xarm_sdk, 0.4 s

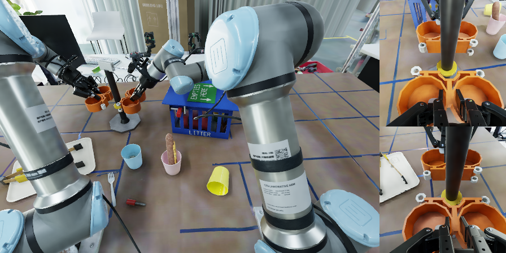R 593 201 161, 11 66 -74, 99 -17 0, 22. L 621 363 162, -12 -66 -74, -99 17 0, 22. Camera -144 -25 651, 73 -3 -68, -6 -100 -2
right.set_servo_cartesian([592.9, 200.5, 160.8, 179.9, -42.2, 80.4])
right.set_gripper_position(226)
left.set_servo_cartesian([620.6, 362.5, 161.7, 179.8, -42.2, -99.7])
left.set_gripper_position(218)

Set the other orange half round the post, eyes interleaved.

right.set_servo_cartesian([592.9, 200.6, 157.8, 179.9, -42.2, 80.5])
right.set_gripper_position(2)
left.set_servo_cartesian([620.7, 362.5, 161.9, 179.9, -42.2, -99.7])
left.set_gripper_position(3)
